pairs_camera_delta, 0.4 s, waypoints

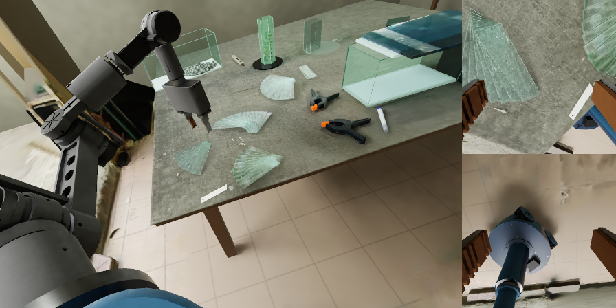R 503 316 -73, 20 71 67, 12 66 -74, 68. L -98 -90 708, 30 73 62, 73 24 -64, 68. Base. Head 42 48. Camera 545, -20 -71 -68

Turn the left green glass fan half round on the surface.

R: position x=+0 y=+0 z=+0 rotation rx=+0.0 ry=+0.1 rz=+0.0 | L: position x=-6 y=+27 z=+109 rotation rx=-0.2 ry=-14.2 rz=-4.7 | base forward=+0 left=+0 turn_left=+0.0 | head pan=-0.1 tilt=+0.1
